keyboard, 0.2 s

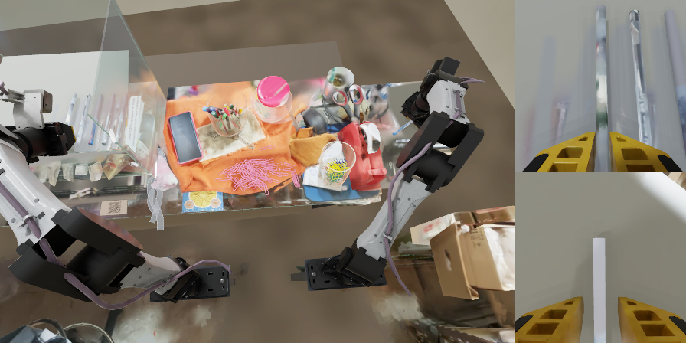R 510 760 497, 28 94 20, 59 0 -81, 24. L -451 535 317, -3 75 66, 100 0 5, 8. Camera 798, -1 93 38, 100 1 0

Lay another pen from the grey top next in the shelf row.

R> x4 L> f1 x8
